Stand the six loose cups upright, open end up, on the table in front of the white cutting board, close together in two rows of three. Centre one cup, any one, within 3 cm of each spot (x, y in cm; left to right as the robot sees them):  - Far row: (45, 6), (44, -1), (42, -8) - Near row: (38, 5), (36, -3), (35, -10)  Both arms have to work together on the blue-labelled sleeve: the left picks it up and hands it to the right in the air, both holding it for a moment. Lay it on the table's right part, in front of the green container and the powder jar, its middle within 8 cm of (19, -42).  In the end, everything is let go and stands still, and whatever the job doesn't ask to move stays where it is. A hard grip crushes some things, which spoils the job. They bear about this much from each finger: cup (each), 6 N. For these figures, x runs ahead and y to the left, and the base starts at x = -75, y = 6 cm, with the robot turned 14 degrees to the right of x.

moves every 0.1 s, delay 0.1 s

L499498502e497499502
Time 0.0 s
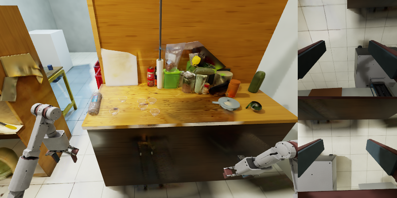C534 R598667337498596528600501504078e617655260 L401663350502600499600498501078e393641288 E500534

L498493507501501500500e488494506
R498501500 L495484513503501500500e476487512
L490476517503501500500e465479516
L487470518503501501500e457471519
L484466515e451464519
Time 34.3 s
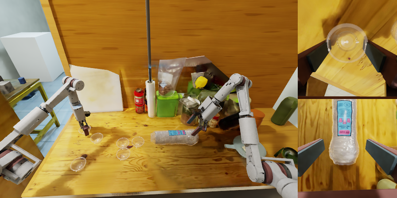C533 R555631384454589499496499600077e599615319 L410650398500600500564500424062e381599322 E500534

hold
L500500500500500500515
L500499500500500500515
L500493500500500500512
L500488500
L500486501
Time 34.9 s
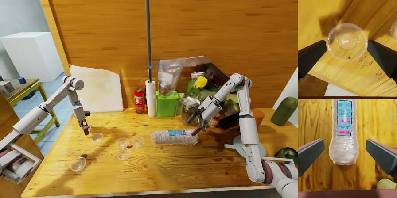C533 R555631384454589499496499600077e599615319 L410649398500600500565500424076e381598322 E500534

L500486501
L500485500
L500486500
L501492500
L500497500
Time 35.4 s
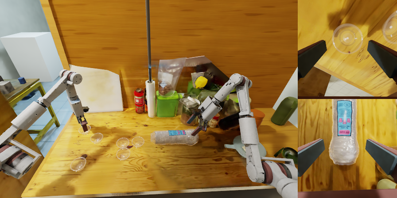C533 R555631384454589499496499600077e599615319 L410642398500600500565500424076e381595324 E500534

hold
hold
L506499498501502499500e498500499
L522498492503507498500e491502497
L538498480504513496500e483503493
L547501466504516495500e479505491
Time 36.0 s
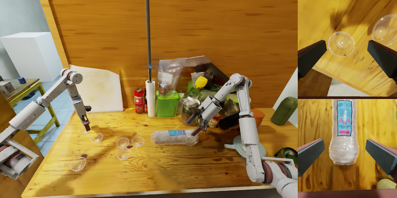C533 R555631384454589499496499600077e599615319 L418639396503600503559501419076e379595323 E500534

L543504459502516495500e480505491
L527506466500511497500e487503494
L509503486500504499500e495501497
L501501498
hold
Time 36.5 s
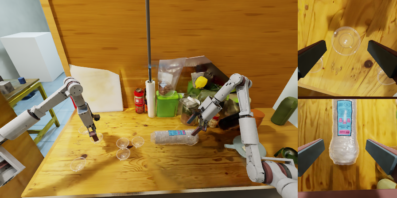C533 R555631384454589499496499600077e599615319 L433641382510599505543500410076e372597319 E500534

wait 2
L500509500e502505498
L500527502e503515494
L500531501e503517493
L500516499e502508497
L500504499
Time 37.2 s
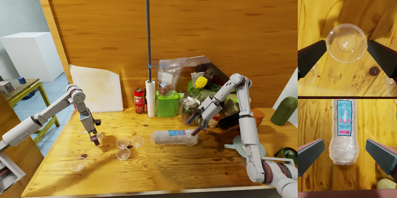C533 R555631384454589499496499600077e599615319 L433650383510599505542500409076e373602317 E500534

hold
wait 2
L500500500500500500495
L500500500500500500495
L500500500500500500495
L500500500500500500495
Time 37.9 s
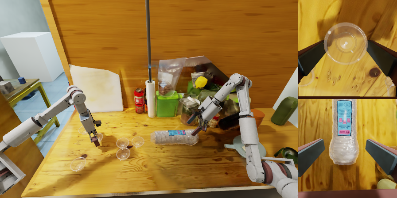C533 R555631384454589499496499600077e599615319 L433651382510599504543500409073e373602317 E500534

L500501500500500500495
L500501500500500500495
L500500500500500500495
L500500500500500500495
L500500500500500500495
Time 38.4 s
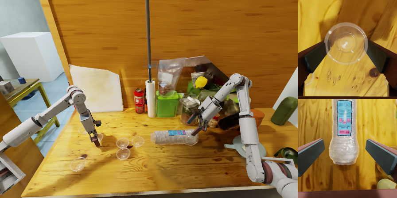C533 R555631384454589499496499600077e599615319 L433651382510599504543500410065e373602317 E500534

L500500500500500500495
L500500500500500500495
L500500500500500500495
L500494500500500500509
L500488500
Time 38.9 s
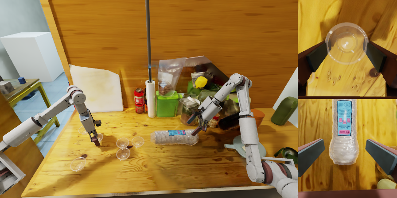C533 R555631384454589499496499600077e599615319 L433651382510599504543500410063e373602317 E500534

L500486501
L500486501
L500486501
L500486501
L500486500
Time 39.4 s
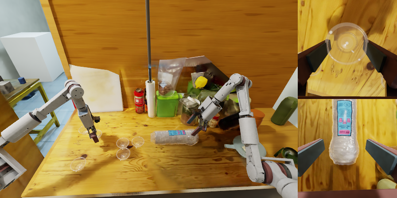C533 R555631384454589499496499600077e599615319 L432644383510599504543500409063e373599319 E500534

L501486500
L501491501
L500498501
hold
hold
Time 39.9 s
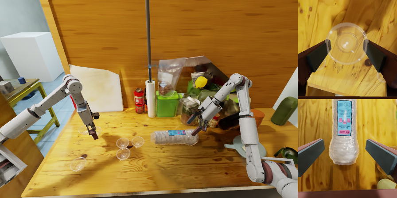C533 R555631384454589499496499600077e599615319 L432639383510599505542500409063e373596320 E500534

L497500505499496500500e501497502
L489501520499487500500e502491505
L478502537500475501500e502485507
L466502549500466501500e502480510
L458501552500463500500e502476510
L453500549500462500500e502475510
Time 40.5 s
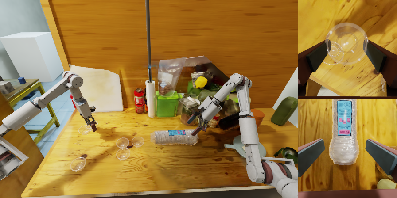C533 R555631384454589499496499600077e599615319 L421640399507600507576499435063e374590323 E500534

L453500541500466500500e502477509
L460499531500472500500e502481506
L475499517500483500500e501488504
L491499506501495500500e500496501
L498500501
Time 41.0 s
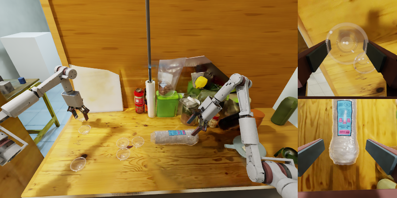C533 R555631384454589499496499600077e599615319 L402640415503600510598500478063e375581327 E500534

hold
hold
hold
L500511501e502504500
L500532501e503515497
L499537498e503518496
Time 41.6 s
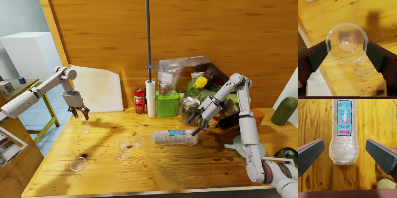C533 R555631384454589499496499600077e599615319 L402643416503599511598499478063e374582326 E500534

L500520497e502509498
L500505499
hold
hold
hold
L500499500500500500514
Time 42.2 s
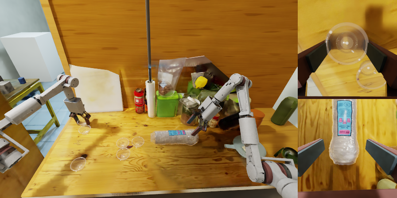C533 R555631384454589499496499600077e599615319 L401651416503599510598499478063e375586325 E500534

L500499500500500500514
L500494500500500500511
L500488500
L500485501
L500486500
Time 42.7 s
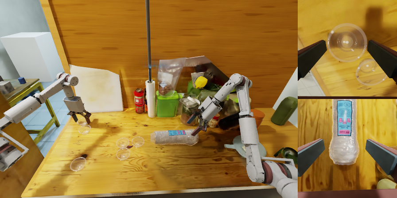C533 R555631384454589499496499600077e599615319 L401648416503599510598500478076e375585325 E500534

L500485500e506497503
L500486501e507498503
L503492501
L501497500
hold
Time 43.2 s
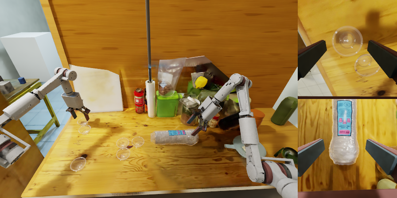C533 R555631384454589499496499600077e599615319 L401642416503599510598500479076e377584326 E500534

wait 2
L528502494499506501500e512503503
L598506475499523501500e538512508
L666507444499540501500e565521508
L610505458499527500500e545514505
L612499440500530499500e549513501
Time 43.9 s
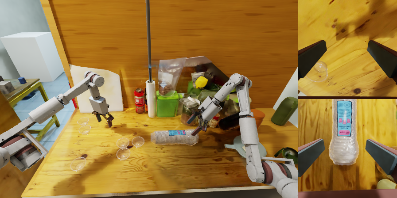C533 R555631384454589499496499600077e599615319 L440643405504600508586501449076e390588329 E500534

L635493412501538499500e562516498
L584494442500524499500e540509498
L541497467500512499500e522504498
L520498482500506500500e510503498
L509499493
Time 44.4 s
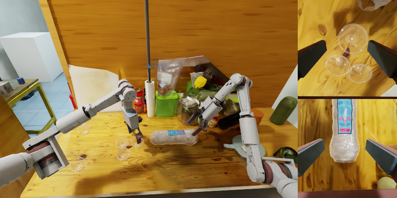C533 R555631384454589499496499600077e599615319 L487641377509599506555500416076e411593329 E500534

hold
hold
hold
L500510500e499507497
L501527501e500518492
L501531500e500520491
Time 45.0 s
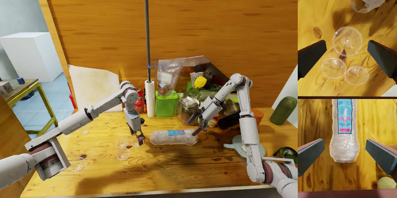C533 R555631384454589499496499600077e599615319 L488642376509599506554500416076e412594329 E500534

L500517498e499511495
L500504499
hold
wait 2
L500500500500500500495
L500500500500500500495
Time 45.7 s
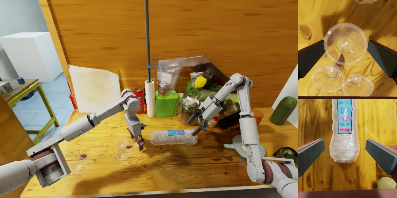C533 R555631384454589499496499600077e599615319 L488651376508600505554499416076e413599326 E500534

L500500500500500500495
L500500500500500500495
L500500500500500500495
L500500500500500500495
L500500500500500500495
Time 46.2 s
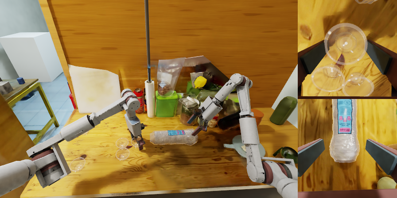C533 R555631384454589499496499600077e599615319 L488651376508600505554499416068e413599326 E500534

L500500500500500500495
L500500500500500500495
L500500500500500500495
L500500500500500500495
L500500500500500500495
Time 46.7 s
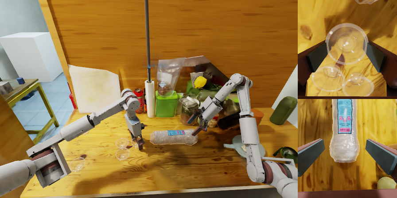C533 R555631384454589499496499600077e599615319 L488651376508600505554500416063e413599326 E500534

L500500500500500500509
L500494500
L500488500
L500486500
L500486500e506501499
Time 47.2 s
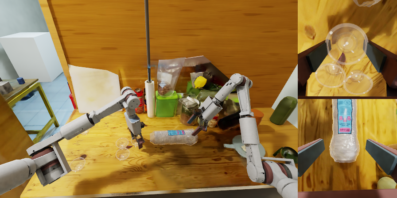C533 R555631384454589499496499600077e599615319 L488648376508600505554500416063e413598327 E500534

L500486501e507502498
L502486500
L501486500
L501486500
L501492500
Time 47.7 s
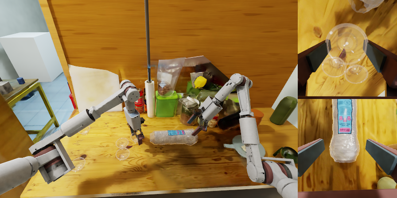C533 R555631384454589499496499600077e599615319 L488641376508600505554500416063e416597327 E500534

L500498501
hold
hold
L495501507500498500500e497499501
L482502526500491500500e492493503
L463503548500482500500e486486506
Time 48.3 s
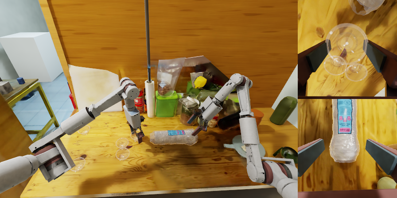C533 R555631384454589499496499600077e599615319 L486639378508600505557499418063e415594328 E500534

L445503563500475501500e482480508
L434501567500472501500e480477509
L426500564500472500500e479475508
L427499553501474500500e479478506
L439498539501480500500e483482504
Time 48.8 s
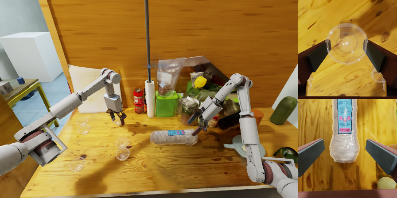C533 R555631384454589499496499600077e599615319 L454641410505600508588500452063e406584332 E500534

L462498522500488499500e491488503
L485500507500495500500e497496501
L497500501
hold
hold
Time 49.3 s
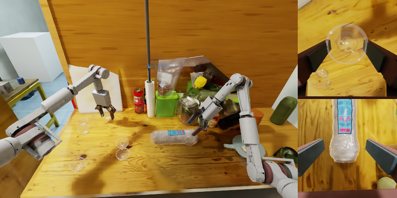C533 R555631384454589499496499600077e599615319 L440640418503599510594500466063e402581333 E500534

hold
L500511501e501504499
L500532501e502515496
L499537499e502518495
L499520497e501510497
L500505499
hold
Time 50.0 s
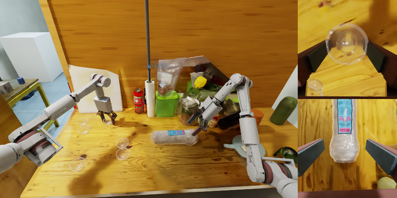C533 R555631384454589499496499600077e599615319 L441651418504599510594500466063e402585331 E500534

hold
hold
L500499500500500500515
L500498500500500500515
L500494500500500500511
L500488500
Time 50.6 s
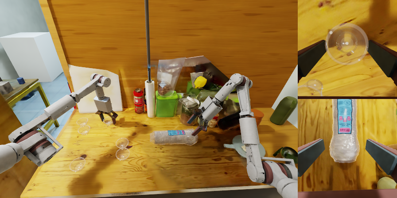C533 R555631384454589499496499600077e599615319 L440651418503599510594500466076e402585332 E500534

L500486500
L500486500
L500486500
L500485501e506497501
L500492501e507500500
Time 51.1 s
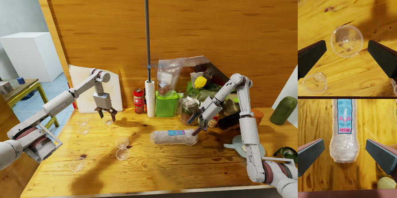C533 R555631384454589499496499600077e599615319 L441644418503599510594500466077e402583332 E500534

L503498500
hold
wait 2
L505499496e500501500
L517498484499499499500e500506499
L531498467497499500500e500512497
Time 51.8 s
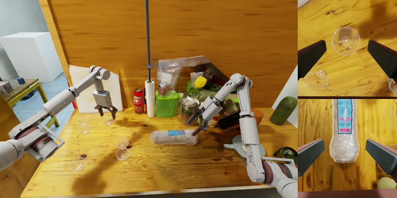C533 R555631384454589499496499600077e599615319 L443641417504599510594500467077e403583332 E500534

L541498450496500501500e500516495
L544500438496501501500e498520494
L538503432496501501500e497521493
L531504431496502502500e498520493
L521504442497502503500e499516494
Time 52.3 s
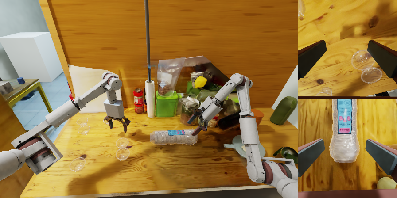C533 R555631384454589499496499600077e599615319 L464640387502600503595499468077e403591330 E500534

L511502463498502502500e500510496
L504501486e499504498
L501501498
hold
hold
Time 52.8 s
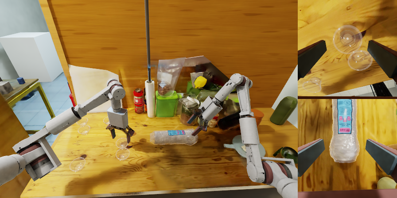C533 R555631384454589499496499600077e599615319 L468641374500600500594500466077e403595328 E500534

hold
L500510500e500507497
L501527499e501519491
L501532498e502521490
L500518498e500512494
L501504499
hold
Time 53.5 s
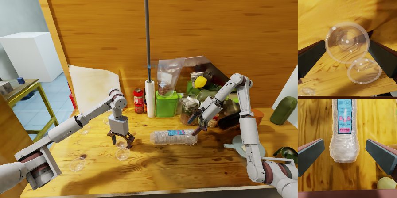C533 R555631384454589499496499600077e599615319 L468651373500600499594500466077e403602325 E500534

hold
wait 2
L500500500500500500495
L500500500500500500495
L500500500500500500495
L500500500500500500495
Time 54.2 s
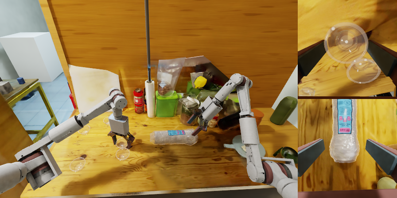C533 R555631384454589499496499600077e599615319 L468651373500600499594500466073e404602325 E500534

L500500500500500500495
L500500500500500500495
L500500500500500500495
L500500500500500500495
L500500500500500500495
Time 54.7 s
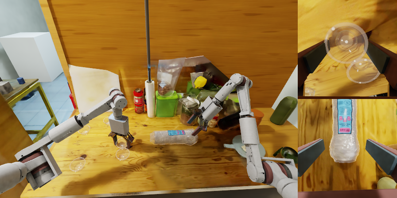C533 R555631384454589499496499600077e599615319 L468651373500600499594500466066e404602325 E500534

L500500500500500500495
L500500500500500500495
L500500500500500500495
L500501500500500500495
L500501500500500500495
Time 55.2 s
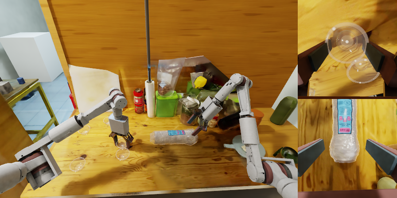C533 R555631384454589499496499600077e599615319 L468651373500600499594500466060e404602325 E500534

L500494500500500500509
L500488500
L500486500
L500486500
L500487501e507500500
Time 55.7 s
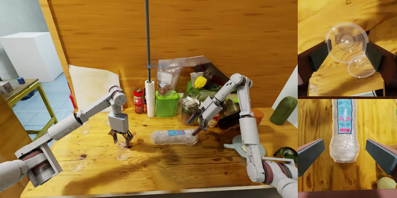C533 R555631384454589499496499600077e599615319 L468647373500600499594500466060e404600326 E500534

L500486501e508500500
L502486500
L501486500
L500492500
hold
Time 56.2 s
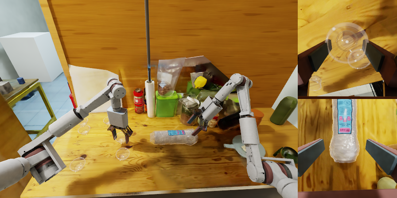C533 R555631384454589499496499600077e599615319 L468639373500600500594500466060e406598327 E500534

hold
hold
L496501509500496500500e499497501
L485502530500488500500e496488505
L471502551500480500500e494478509
L460502560500476500500e492473510
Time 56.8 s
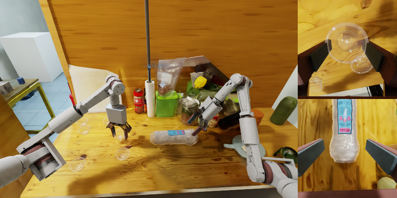C533 R555631384454589499496499600077e599615319 L464640382500600499597499477060e406595328 E500534

L459501553500477500500e493474509
L470499533500485501500e496482506
L487499513500494500500e498492502
L498500503
hold
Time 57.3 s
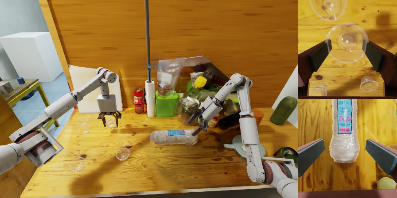C533 R555631384454589499496499600077e599615319 L450640400500600500600500504060e403586331 E500534

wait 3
L500511500e501507498
L500532500e502519494
L500537499e502521493
L501520498e501511496
L501505498
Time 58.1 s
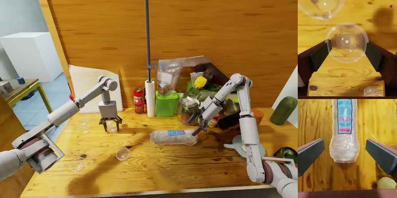C533 R555631384454589499496499600077e599615319 L450650400501600499600499505061e404591330 E500534

hold
hold
hold
L500499500500500501517
L500499500500500500517
L500494500500500500512
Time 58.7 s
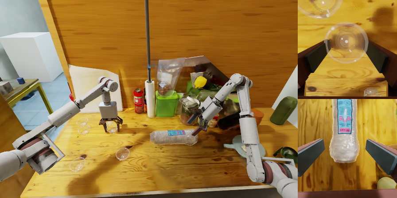C533 R555631384454589499496499600077e599615319 L450651400500600499600500505070e404591329 E500534

L499488500
L500485501
L501485501
L500486500
L500486500
